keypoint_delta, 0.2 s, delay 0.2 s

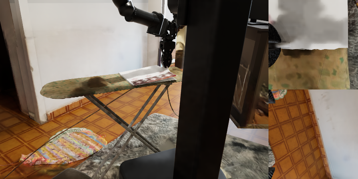R 221 231 1659, -41 59 70, 87 2 50, 105. L 201 372 1333, 0 100 0, 92 0 38, 9. Camera 430, 0 37 93, 100 0 0

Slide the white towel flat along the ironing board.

L498490500491500496508500504
